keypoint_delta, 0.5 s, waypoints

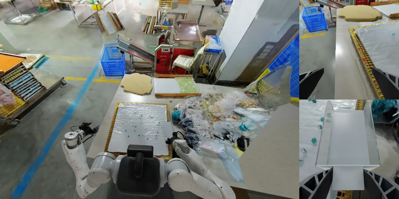R 214 1078 410, -10 81 58, 99 3 13, 42. L -473 996 500, 24 58 78, 95 0 -30, 80. Camera 1216, 1 78 63, 100 -2 0

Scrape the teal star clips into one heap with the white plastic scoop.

R462499506464503441368501455 L499500501501499499501500500
